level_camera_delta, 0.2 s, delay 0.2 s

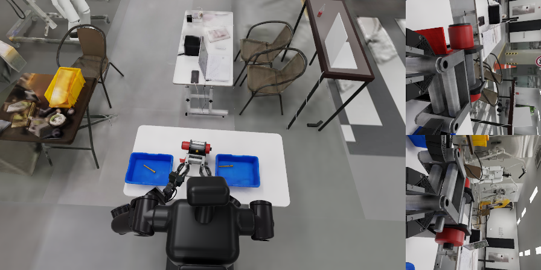R 28 1445 556, -37 10 92, 93 0 37, 24. L -88 1447 575, 42 29 86, 90 -1 -44, 24. Camera 1605, 2 87 49, 100 -2 0

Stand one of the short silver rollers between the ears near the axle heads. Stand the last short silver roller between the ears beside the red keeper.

R500500499501500500515 L499500502500500500515
